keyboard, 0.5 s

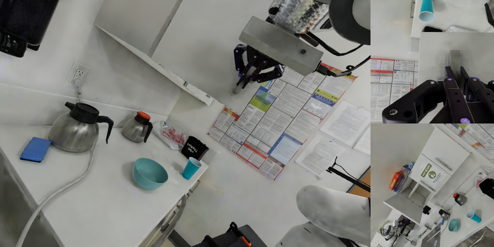R 120 -122 445, 17 61 78, -98 1 21, 13. Camera 431, 10 15 98, 85 -53 0

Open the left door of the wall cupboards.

> a7 f1 s17 e4 x13
